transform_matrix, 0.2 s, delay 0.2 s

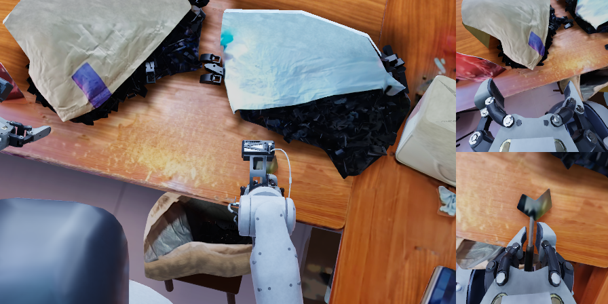R 485 -150 19, 55 12 -83, 22 -98 0, 17. L 451 341 209, 78 -22 -58, -26 -96 2, 126. Camera -6 -195 1364, 38 9 -92, 24 -97 0
right matrix: 0.807 0.216 0.550 0.485 0.180 -0.976 0.119 -0.150 0.562 0.003 -0.827 0.019; gripper: 0.017
left matrix: 0.566 -0.262 0.782 0.451 -0.139 -0.965 -0.223 0.341 0.812 0.017 -0.583 0.209; gripper: 0.126

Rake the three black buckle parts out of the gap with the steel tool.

right matrix: 0.806 0.215 0.551 0.485 0.179 -0.977 0.120 -0.148 0.564 0.002 -0.826 0.018; gripper: 0.042
